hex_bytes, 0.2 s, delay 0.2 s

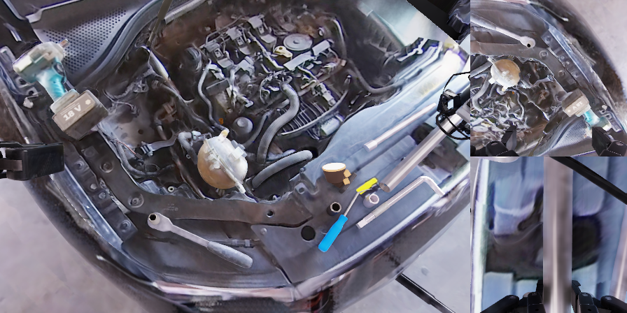R 575 776 425, 0 100 0, -66 0 75, 34. L -247 355 158, 0 86 50, -100 -1 1, 87. Camera 793, 1 92 39, 100 -1 0

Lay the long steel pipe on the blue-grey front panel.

8048007ED8087F67FF7AD800800800800800800004
